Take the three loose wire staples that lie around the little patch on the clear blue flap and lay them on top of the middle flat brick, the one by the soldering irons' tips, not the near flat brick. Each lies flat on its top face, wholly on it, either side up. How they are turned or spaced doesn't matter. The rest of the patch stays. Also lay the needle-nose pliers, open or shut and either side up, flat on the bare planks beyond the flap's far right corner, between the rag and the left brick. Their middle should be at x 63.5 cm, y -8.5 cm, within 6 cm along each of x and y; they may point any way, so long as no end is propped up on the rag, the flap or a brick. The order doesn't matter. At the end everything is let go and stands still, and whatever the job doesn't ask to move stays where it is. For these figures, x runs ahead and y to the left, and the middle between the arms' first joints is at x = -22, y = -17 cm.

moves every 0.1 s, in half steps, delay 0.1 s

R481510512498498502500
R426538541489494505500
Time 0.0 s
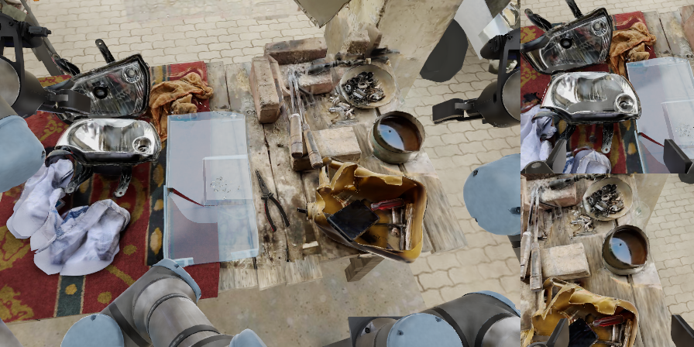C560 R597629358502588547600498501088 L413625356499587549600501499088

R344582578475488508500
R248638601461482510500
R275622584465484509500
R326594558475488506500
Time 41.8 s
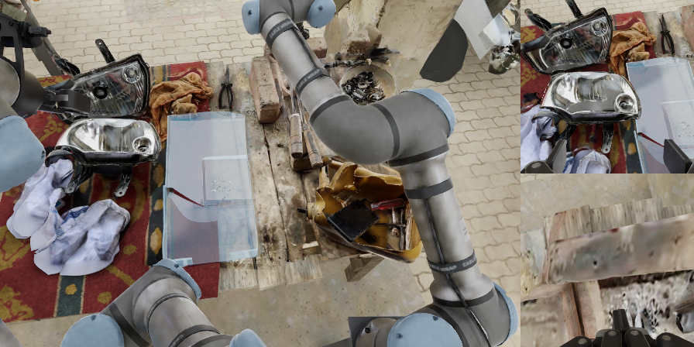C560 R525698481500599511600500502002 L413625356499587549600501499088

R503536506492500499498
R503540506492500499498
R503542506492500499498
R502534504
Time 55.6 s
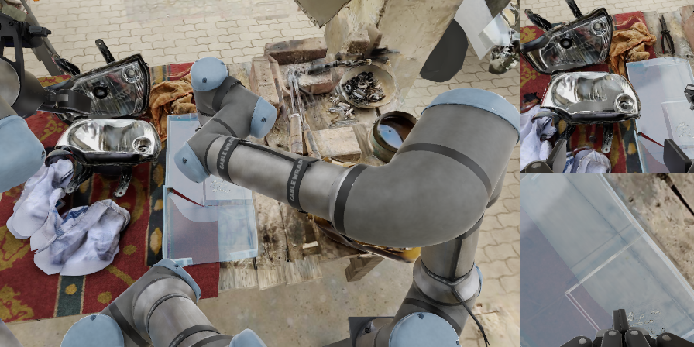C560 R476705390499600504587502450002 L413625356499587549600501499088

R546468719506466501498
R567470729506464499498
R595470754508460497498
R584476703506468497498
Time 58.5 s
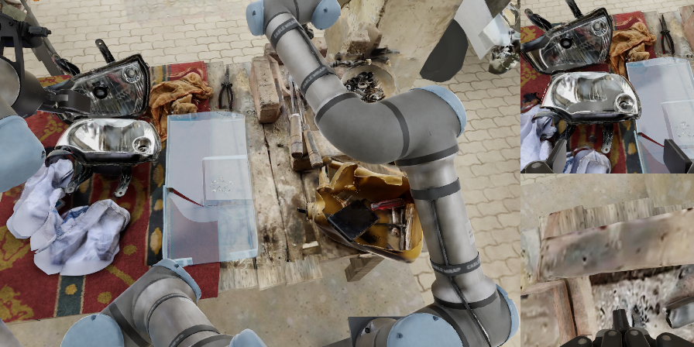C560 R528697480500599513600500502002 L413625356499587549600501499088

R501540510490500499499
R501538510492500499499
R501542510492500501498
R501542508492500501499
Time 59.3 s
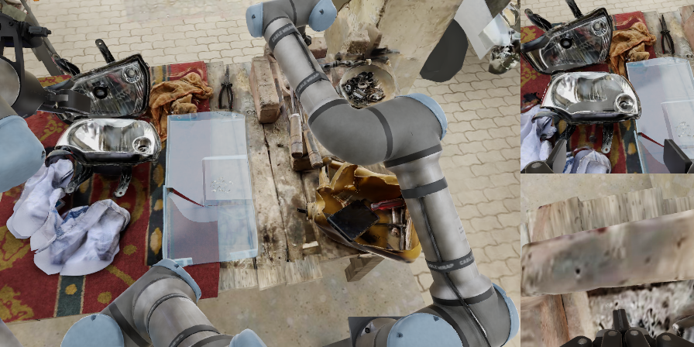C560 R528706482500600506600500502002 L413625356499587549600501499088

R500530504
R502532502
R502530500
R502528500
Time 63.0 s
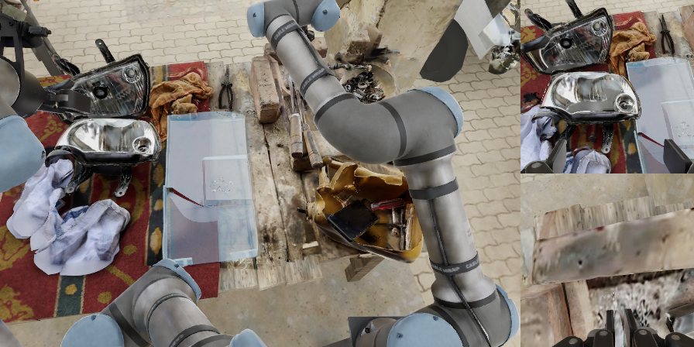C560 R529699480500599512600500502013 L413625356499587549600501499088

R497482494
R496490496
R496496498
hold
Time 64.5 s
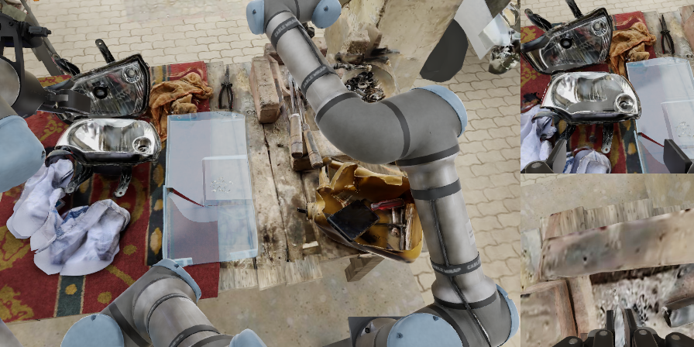C560 R528696479500599513600500502013 L413625356499587549600501499088

R414500428498476498500
R385500395496466498500
R360504360494456497500
R345510327494448497500
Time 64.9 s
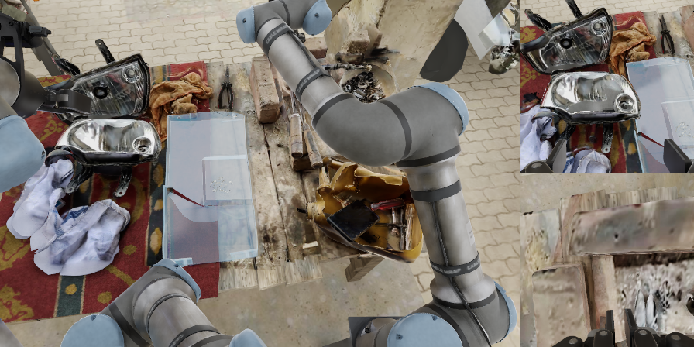C560 R519697472500599512599499511013 L413625356499587549600501499088

R339514292492440497500
R377512332494452497500
R383516308494450497500
R393522287494446497500
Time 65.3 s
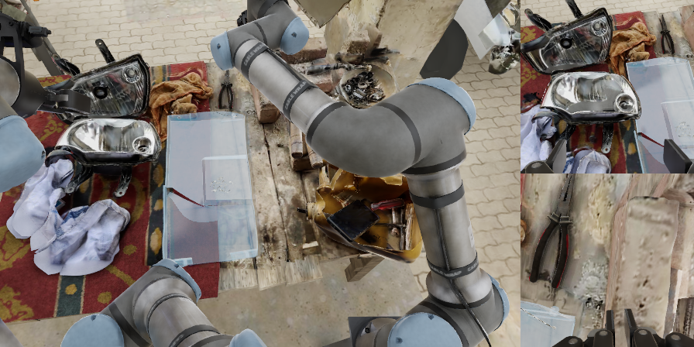C560 R501699451499600509594498533013 L413625356499587549600501499088

R398528254492440495500
R424522300494452497500
R438528283494448497500
R452532277494448497500
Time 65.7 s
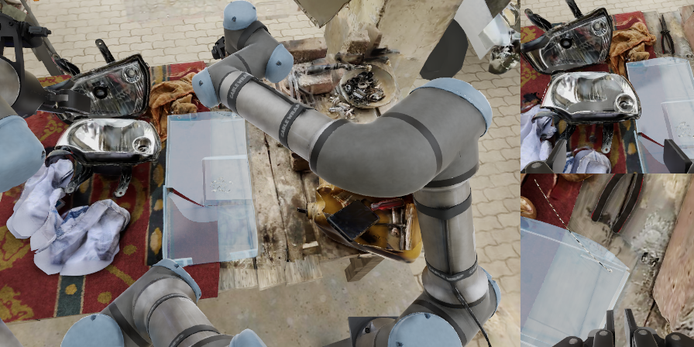C560 R488702425498600506585498553013 L413625356499587549600501499088

R466538260492444497500
R481540255492444495500
R498540267494446495500
R509538294494452497500
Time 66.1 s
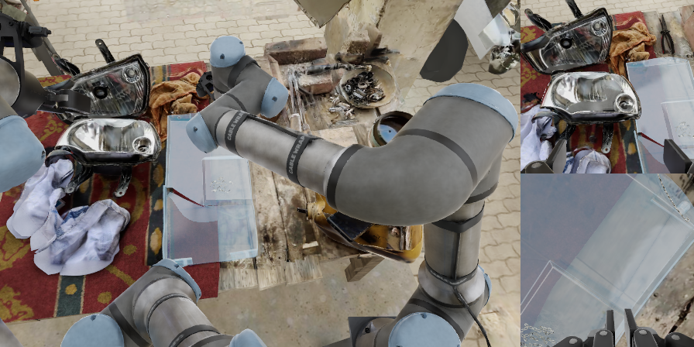C560 R483707397499600502571499570013 L413625356499587549600501499088

R516532331496460498500
R515524377496470500500
R511514421498482500500
R508506455498490500500
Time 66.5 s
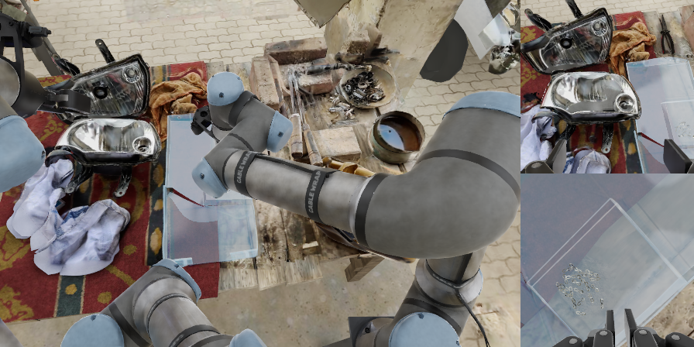C560 R485711376500600500558500582013 L413625356499587549600501499088

R504502476
R503500488
R501498494
R500498496
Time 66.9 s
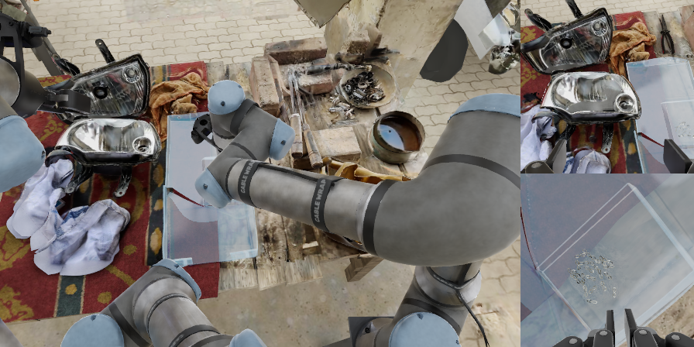C560 R485712372500600500555500583013 L413625356499587549600501499088

hold
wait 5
R500508500
R500514502502500500500
R500526500
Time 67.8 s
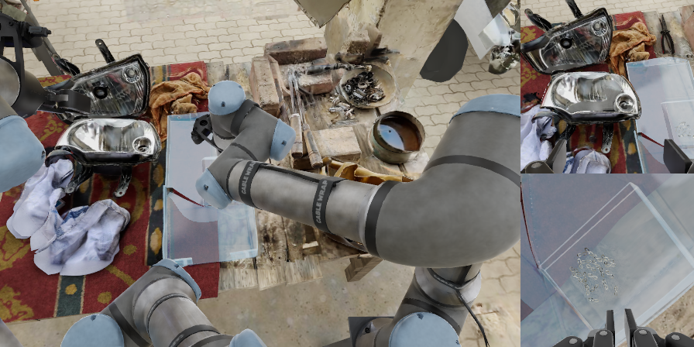C560 R485711372500600500555500583013 L413625356499587549600501499088

R500538500
R500534500
R500538500502498498500
R502542500
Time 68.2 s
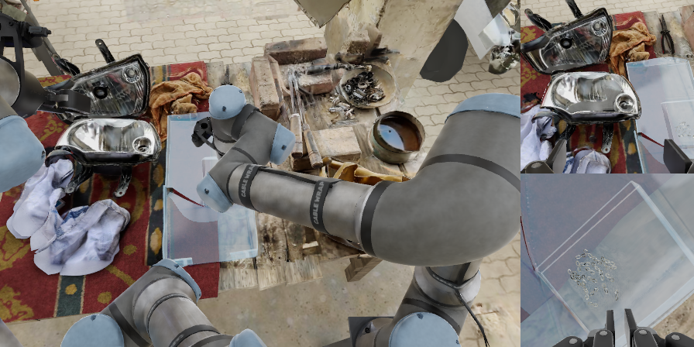C560 R485714372500600500555500584013 L413625356499587549600501499088

R502534500
R502536500
R502536500
R500536500
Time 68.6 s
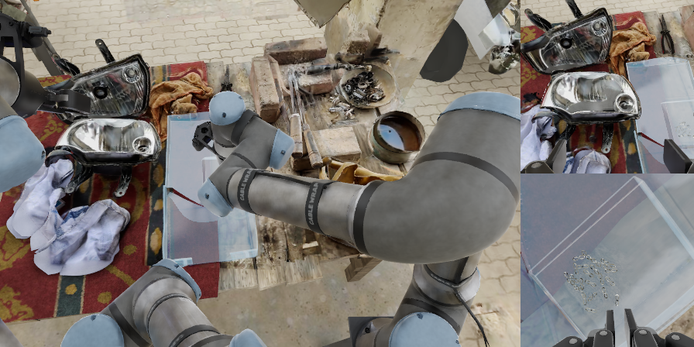C560 R485718372500600501554499584013 L413625356499587549600501499088

R500534500
R500530500
R502526500
R502522500
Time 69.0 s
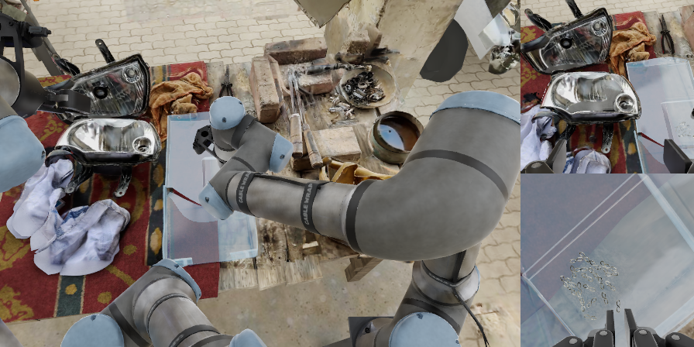C560 R485722372500600501554499584013 L413625356499587549600501499088

R502518500
R502512500500500498495
R502508500500500498495
R502506500500500498495
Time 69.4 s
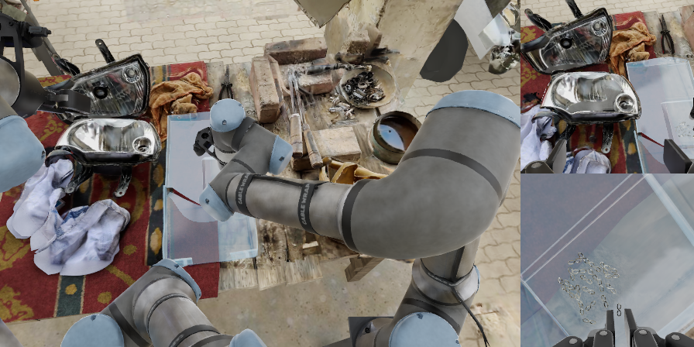C560 R485724372500600501554499584013 L413625356499587549600501499088

R502506500
R502504500500500500491
R500504500500500500492
R500502500500500500492
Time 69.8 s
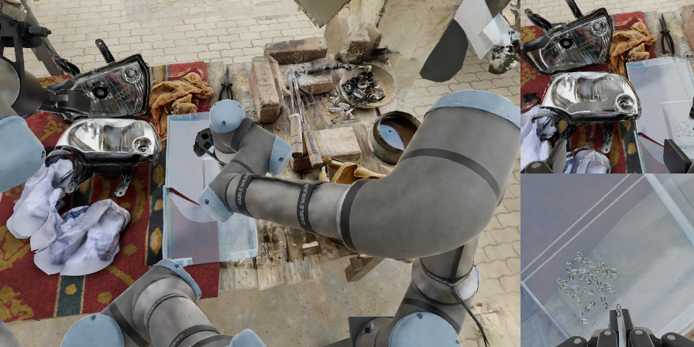C560 R485724372501600501554498584008 L413625356499587549600501499088

R500502500500500500492
R500498500
R500498498
R500492498
R500486498
R500474498
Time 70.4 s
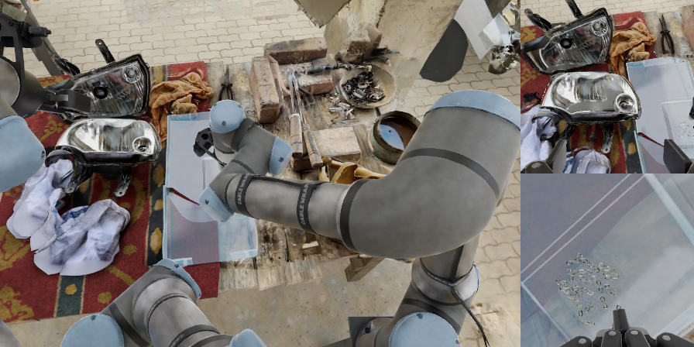C560 R485724372501600502554498584001 L413625356499587549600501499088

R500462500
R498452502
R498448502
R498458502
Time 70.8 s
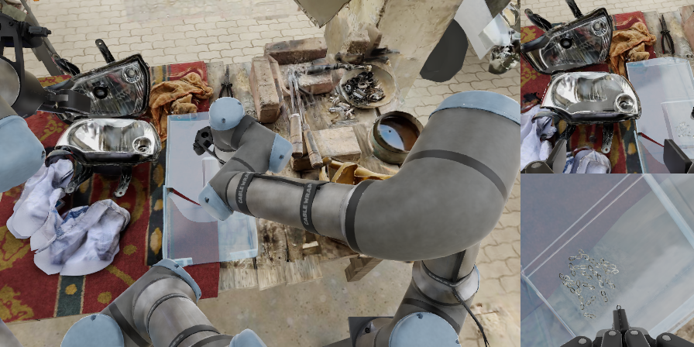C560 R486721371501600501554498584001 L413625356499587549600501499088

R498456502
R498454502
R498450502
R498446502
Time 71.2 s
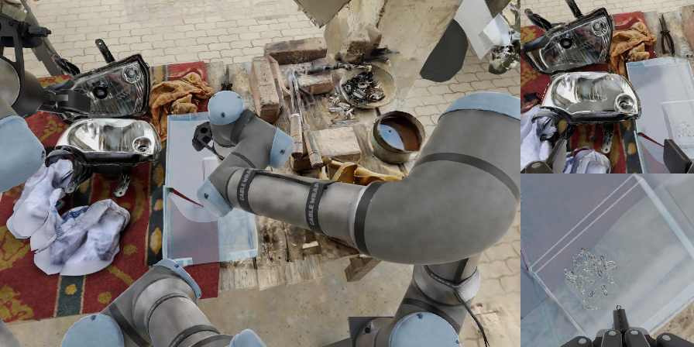C560 R486717371501600501554498584001 L413625356499587549600501499088

R498444502
R498456502
R498468502
R498478502
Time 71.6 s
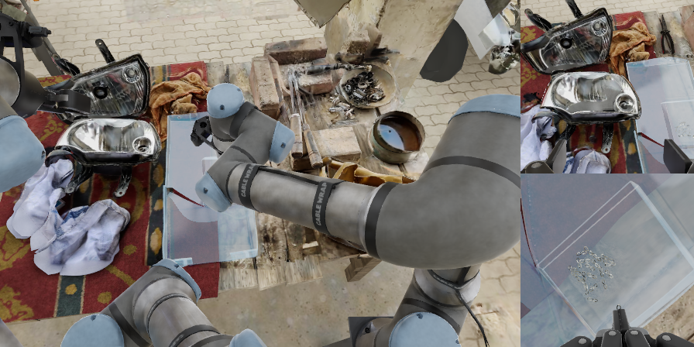C560 R486711371501600501554498584001 L413625356499587549600501499088

R498486502
R498488502
R498492502
R498494502
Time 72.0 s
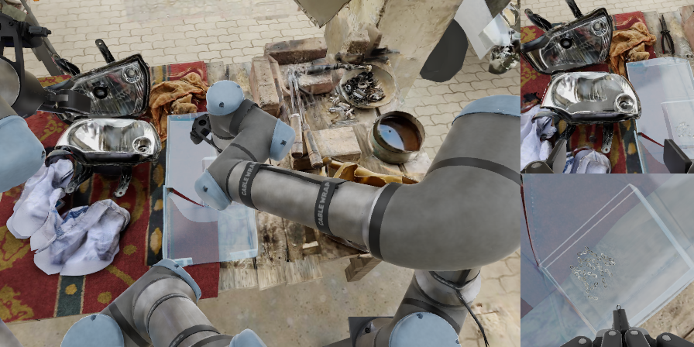C560 R485710371501600501554498584002 L413625356499587549600501499088

hold
hold
hold
hold
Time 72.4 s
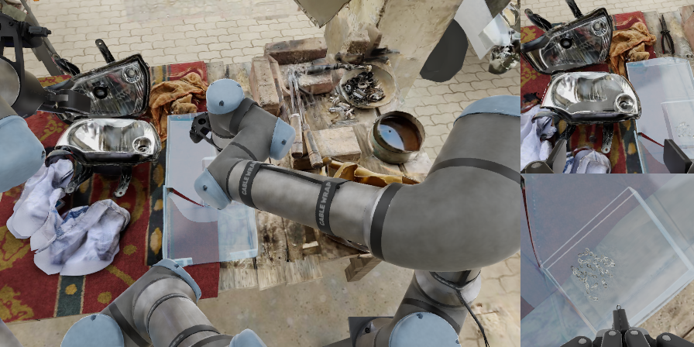C560 R485709372501600502554498584002 L413625356499587549600501499088

hold
R499500508500504500498
R497496532500508500498
R492488568502518502498
R490480612502528502498
R491472658504538502499
R501464703506548503498
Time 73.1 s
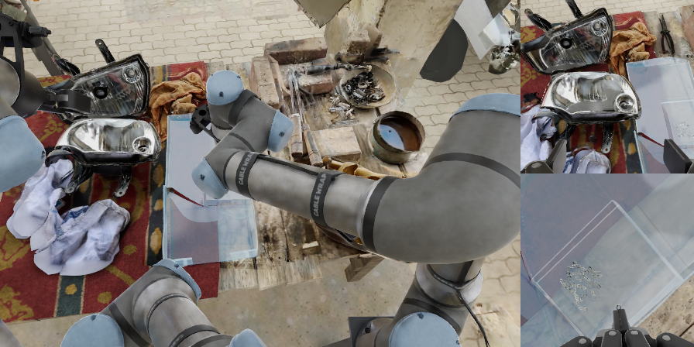C560 R484707379500600502559498580002 L413625356499587549600501499088

R518460741506556505498
R539458771508564505498
R538470714506552505498
R561472727506554505498
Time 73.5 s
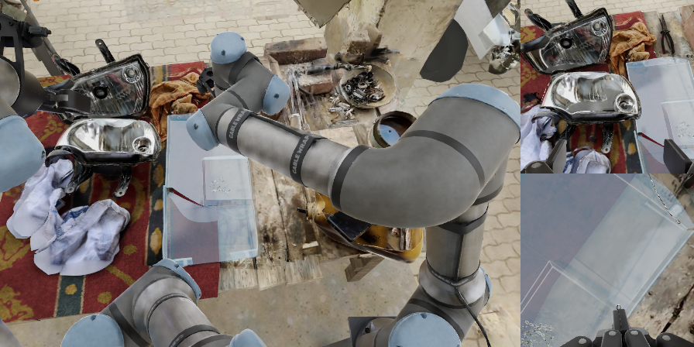C560 R485702406499600505575498566002 L413625356499587549600501499088

R584474737506558505499
R575480688504546502498
R600482704506552503498
R623484708506556503498
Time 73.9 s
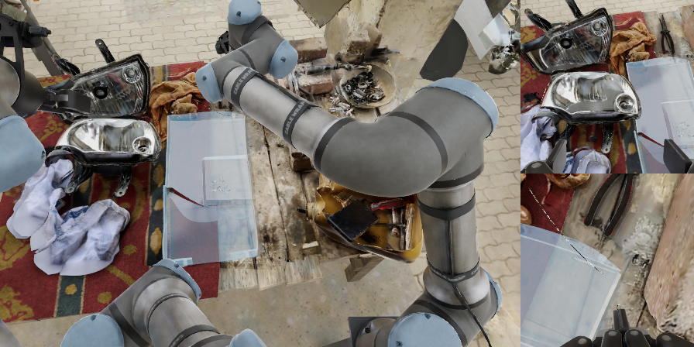C560 R493698432498600508588498547002 L413625356499587549600501499088

R650484719508560503498
R625490672506548503498
R635492663506548503498
R639496646506544503498
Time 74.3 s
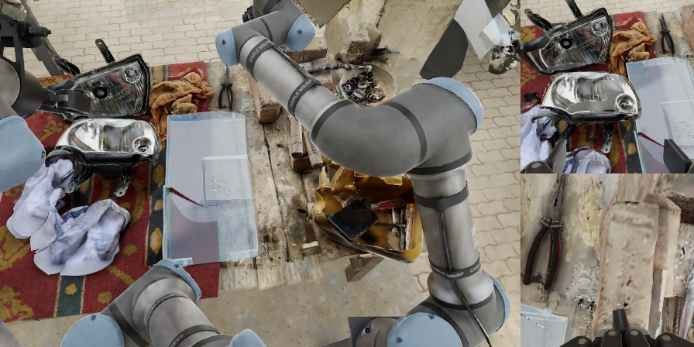C560 R507696457499599511596499526002 L413625356499587549600501499088

R642498634504542502498
R632500615504538502498
R604502586502530502498
R571504555502520502499
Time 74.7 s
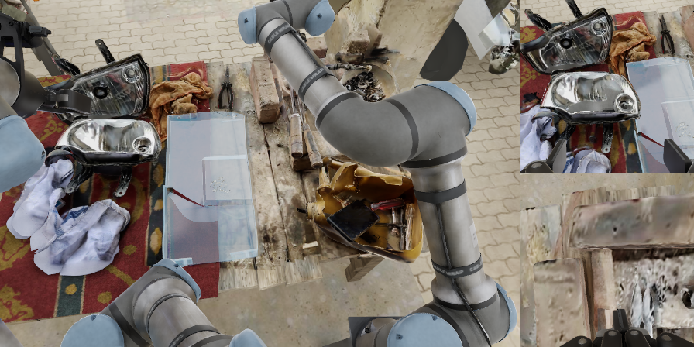C560 R523695473499599513600499509002 L413625356499587549600501499088

R543506532500512500498
R523506516500506500498
R511506507
R506506503
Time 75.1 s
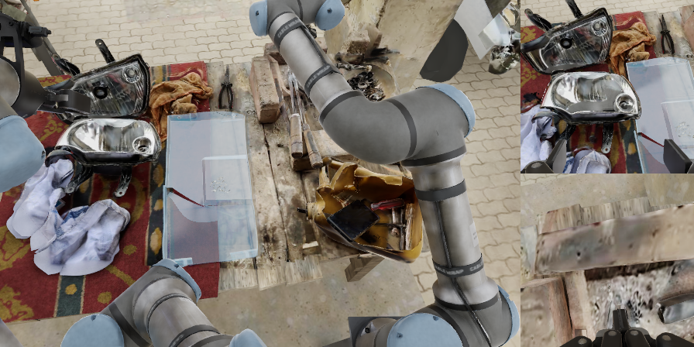C560 R530695478500599514600500503002 L413625356499587549600501499088

R504506500
R502506500
R500504500
hold
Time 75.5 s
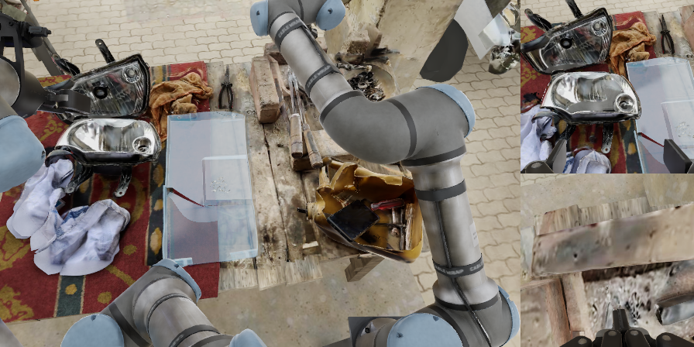C560 R531695479500599514600500502001 L413625356499587549600501499088

hold
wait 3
R498510504498500500499
R499522506494500499499
R499528508492500499499
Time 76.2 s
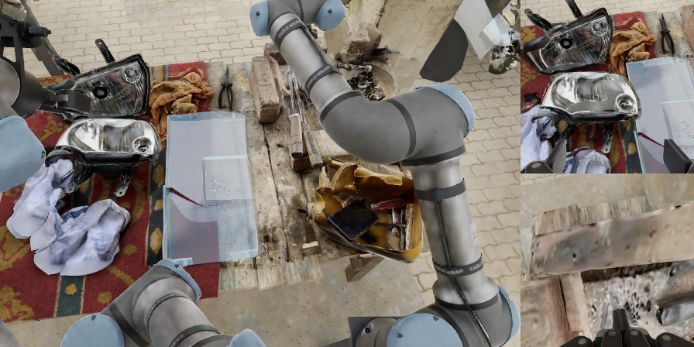C560 R531696479500599513600500502001 L413625356499587549600501499088

R499536510490500501498
R501540512490500501499
R501538510490500501499
R501542510492500501499
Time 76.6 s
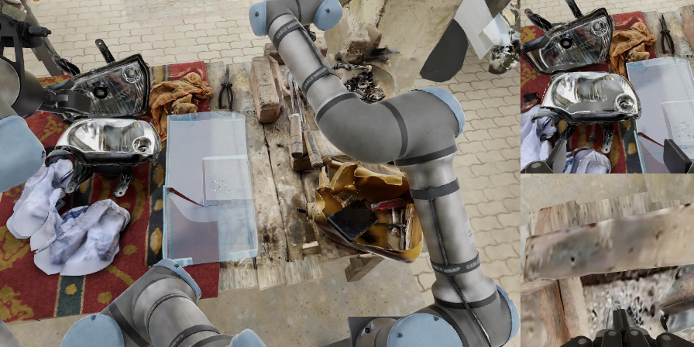C560 R530700480500600510600500502001 L413625356499587549600501499088

R501544508492500499498
R501534506
R501536506
R502538504
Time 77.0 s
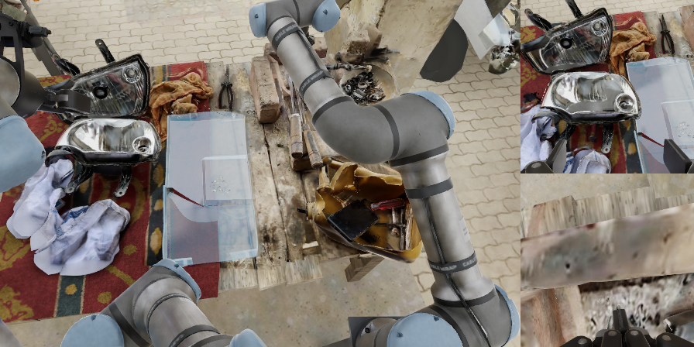C560 R530705481500600507600500502001 L413625356499587549600501499088

R502530504
R502530502
R502534500
R502532500
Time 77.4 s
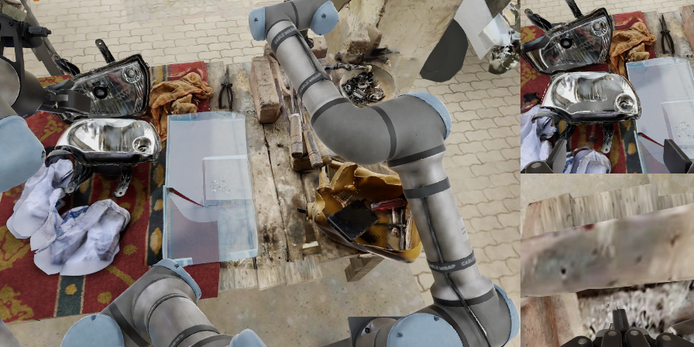C560 R530708481500600506600499502001 L413625356499587549600501499088

R502530500
R502524500
R502518500
R502514500
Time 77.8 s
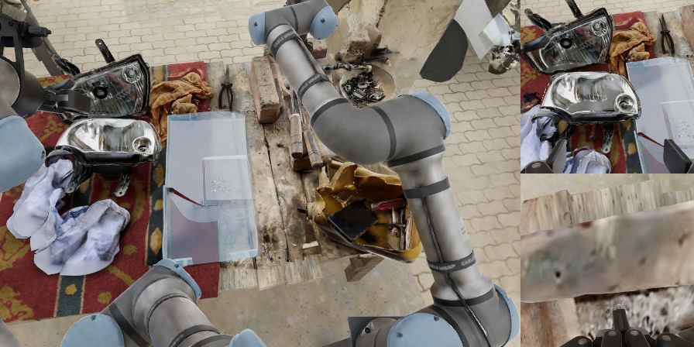C560 R530712481500600506600499502001 L413625356499587549600501499088

R502510500
R502506500498500502514
R502504500498500502512
R502502500498500500512
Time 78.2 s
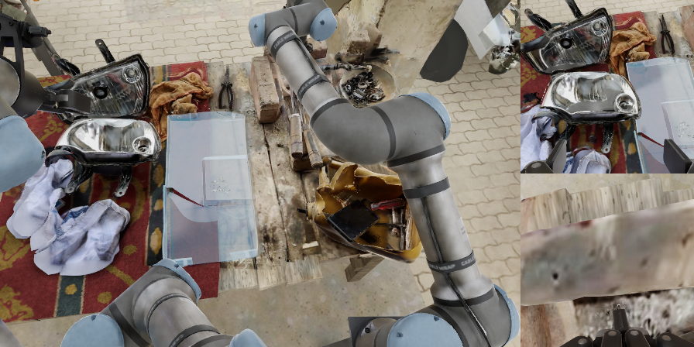C560 R530713481500600506600500502001 L413625356499587549600501499088

R500500500500500500512
hold
hold
hold
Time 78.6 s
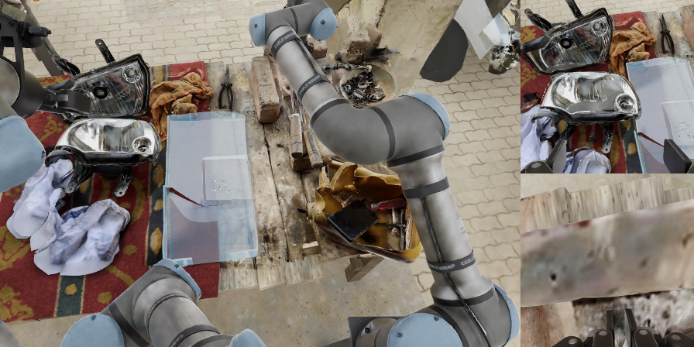C560 R530713481500600505600500502013 L413625356499587549600501499088

hold
hold
hold
hold
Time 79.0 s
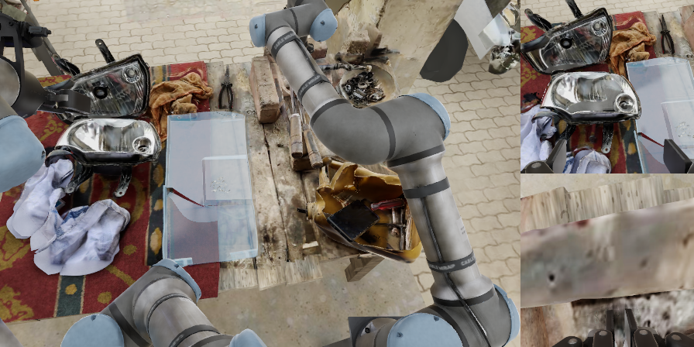C560 R531714481500600505600500502013 L413625356499587549600501499088

hold
hold
hold
R500494500
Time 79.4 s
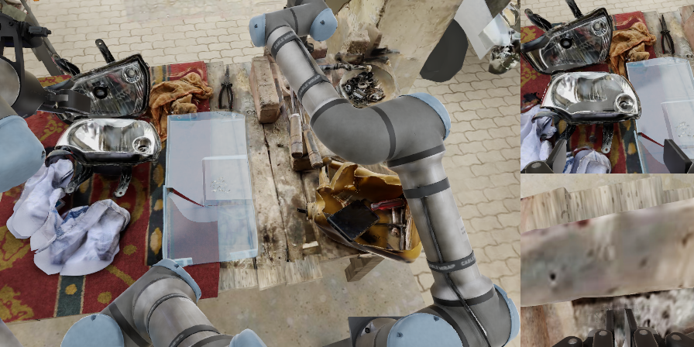C560 R530713481500600505600500502013 L413625356499587549600501499088

R500488500
R500476498
R500466498502500500500
R500458496504500500500
R500454496
R502454496506500501500
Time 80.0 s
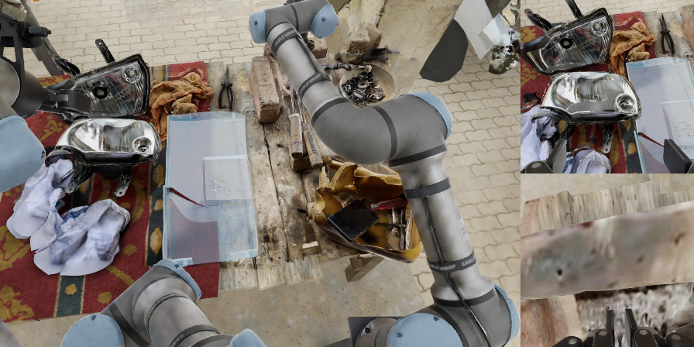C560 R530709481500600506600500502013 L413625356499587549600501499088

R501456494508500501500
R501454492508500501500
R501454490508500501500
R501460492508500501500
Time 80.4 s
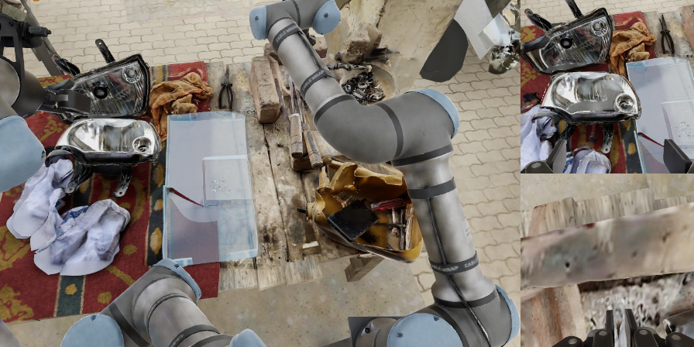C560 R530704480500600509600500502013 L413625356499587549600501499088

R501460490508500501528
R501460490506500499528
R501462490506500499528
R501462488504500498528
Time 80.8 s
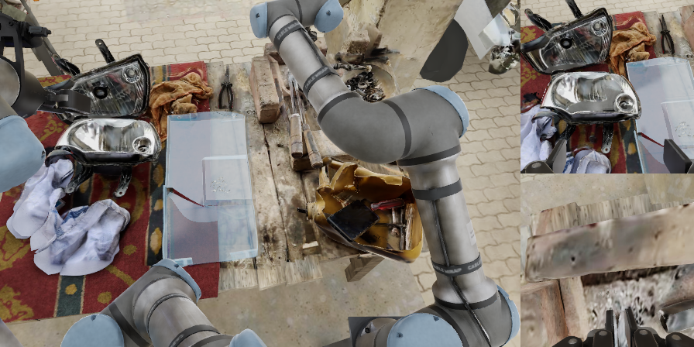C560 R530698479500599512600500502019 L413625356499587549600501499088

R501462484502500500516
R502460482
R502458478
R502462478
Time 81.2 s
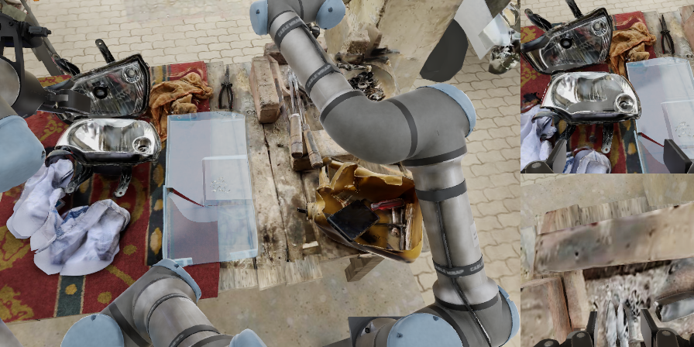C560 R530693478500599514600500502041 L413625356499587549600501499088

R501472484
R501482488
R501492494
R500498496
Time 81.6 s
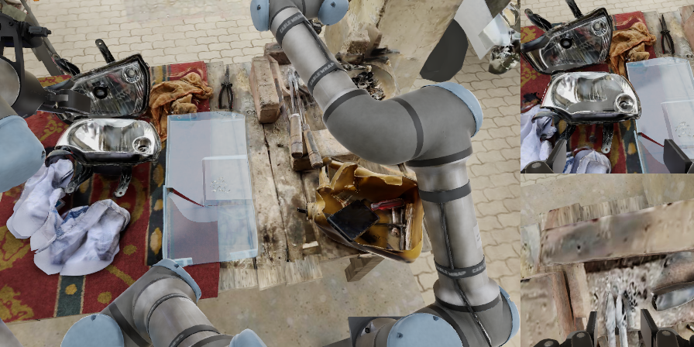C560 R531689476500599514600500502041 L413625356499587549600501499088

hold
hold
hold
hold
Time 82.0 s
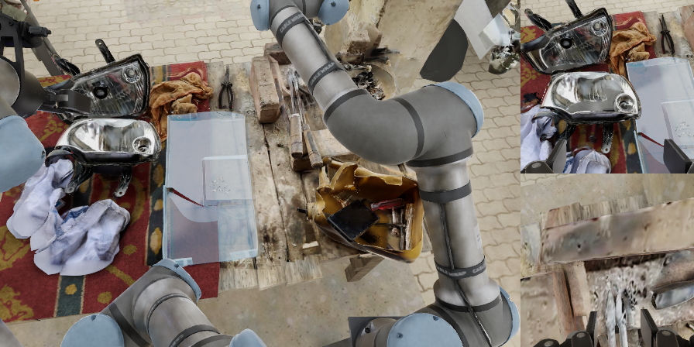C560 R531689475500599514600500502041 L413625356499587549600501499088

hold
hold
hold
hold
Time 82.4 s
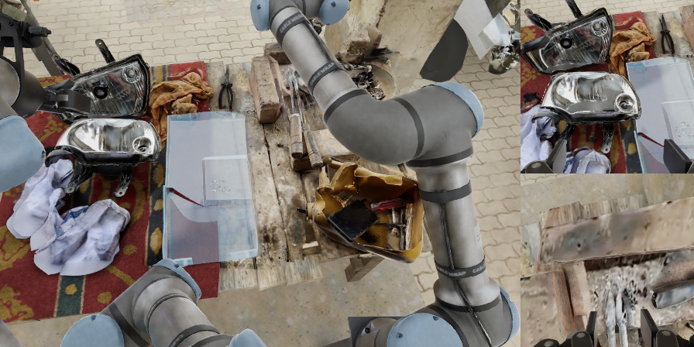C560 R531689475500599513600500502041 L413625356499587549600501499088

hold
hold
hold
hold
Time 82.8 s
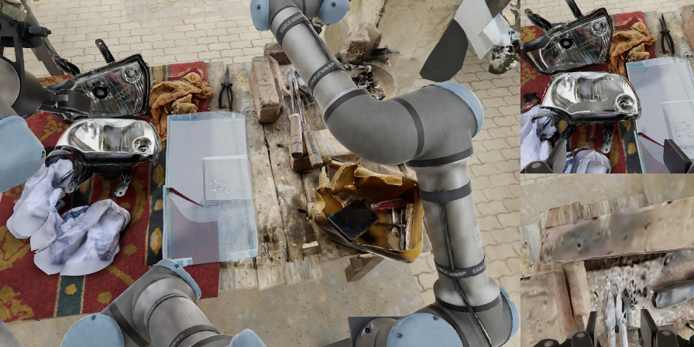C560 R531689475500599513600500502041 L413625356499587549600501499088

done
